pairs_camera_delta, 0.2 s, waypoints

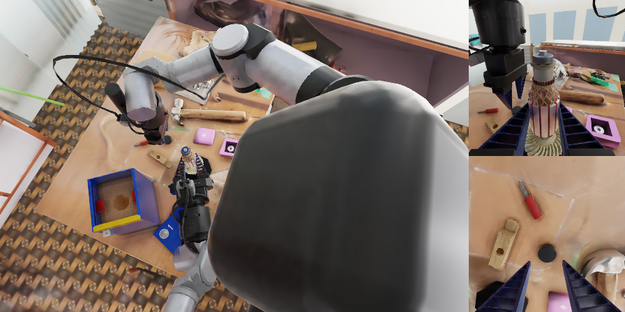R -241 -69 913, -11 30 95, 11 -94 32, 48. L -134 4 793, -14 -94 32, 99 -14 4, 38. Camera 889, 0 -32 -95

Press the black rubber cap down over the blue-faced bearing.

R: position x=+1 y=+0 z=+2 rotation rx=+0.2 ry=+0.0 rz=-0.1 grip=+1 | L: position x=+0 y=+0 z=+0 rotation rx=+0.0 ry=+0.0 rz=+0.1 grip=-38
